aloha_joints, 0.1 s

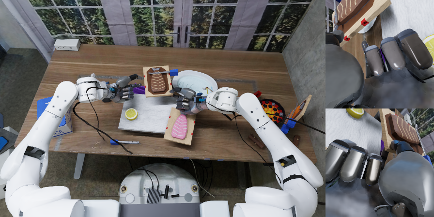R joints -34 -52 -27 -112 129 -40 -50, 541 -56 197, 37 93 -2, 12 -2 99, 7, tips -49 -152 232, -50 -168 231, -25 -143 134, -4 -144 128, 9 -151 122. L joints 27 46 27 -102 -114 52 51, 595 87 201, 27 -96 -10, -3 10 -99, 40, tips -85 134 224, -83 181 224, -40 140 131, -21 144 128, -4 149 121. Camera -2 -2 986, 50 -2 -86, -1 -100 1
[0.477, 0.796, 0.469, -1.784, -1.994, 0.902, 0.895, 0.41, -0.085, 0.134, 0.224, -0.083, 0.181, 0.224, -0.040, 0.140, 0.131, -0.021, 0.144, 0.128, -0.004, 0.149, 0.121, -0.600, -0.899, -0.469, -1.948, 2.252, -0.707, -0.876, 0.08, -0.049, -0.152, 0.232, -0.050, -0.168, 0.231, -0.025, -0.143, 0.134, -0.004, -0.144, 0.128, 0.009, -0.151, 0.122]

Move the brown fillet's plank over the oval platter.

[0.461, 0.767, 0.489, -1.771, -1.986, 0.894, 0.908, 0.44, -0.085, 0.135, 0.224, -0.083, 0.181, 0.224, -0.040, 0.140, 0.131, -0.021, 0.144, 0.128, -0.004, 0.149, 0.121, -0.600, -0.899, -0.469, -1.948, 2.252, -0.707, -0.876, 0.00, -0.049, -0.152, 0.232, -0.049, -0.167, 0.231, -0.025, -0.143, 0.134, -0.004, -0.144, 0.128, 0.009, -0.151, 0.122]
